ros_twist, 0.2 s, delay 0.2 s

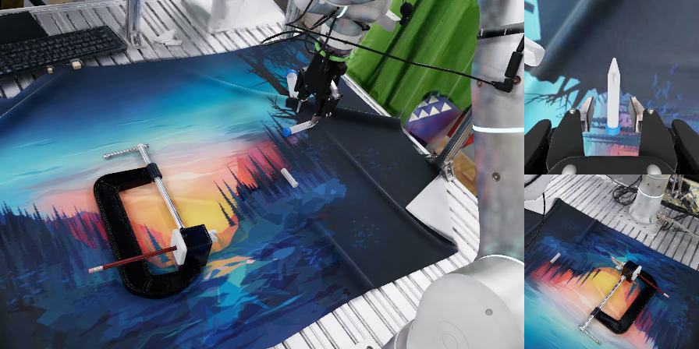R 623 -331 52, 1 0 -100, -100 -9 -1, 43. Camera -19 437 815, 48 -51 -71, -53 -82 22

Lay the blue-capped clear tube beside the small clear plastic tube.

twist: {linear: {x: -0.001, y: 0.002, z: -0.027}, angular: {x: -0.03, y: 0.02, z: -0.02}}
gripper: {position: 0.002}
